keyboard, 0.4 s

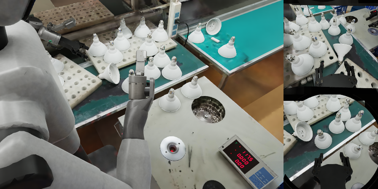R -8 613 574, 3 70 71, 100 -1 -4, 61. L -294 592 786, 79 60 9, 14 -4 -99, 72. Camera 811, 0 77 64, 100 0 0

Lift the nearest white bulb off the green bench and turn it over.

R> a38 f8 w44 k1 q8 x1
